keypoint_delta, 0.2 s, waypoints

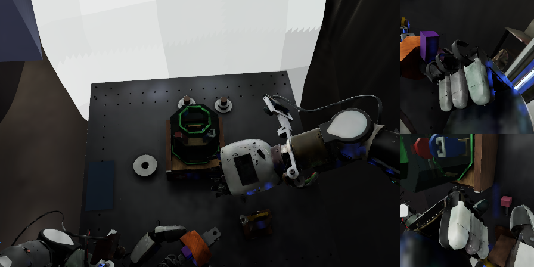R 86 648 270, 2 97 -22, 99 1 15, 35, tips 40 100 67, 43 40 73, 23 74 2, 36 73 -13, 47 71 -29. L -15 607 121, 79 18 59, 59 4 -81, 55, tips 33 -112 79, 31 -30 82, 25 -73 17, 41 -70 5, 56 -67 -8. Camera 690, 0 86 50, 100 0 0

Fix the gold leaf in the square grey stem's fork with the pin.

R497515499517501501499499501t500498499i500502499 L497496500476496533528501463t500499500i500500500
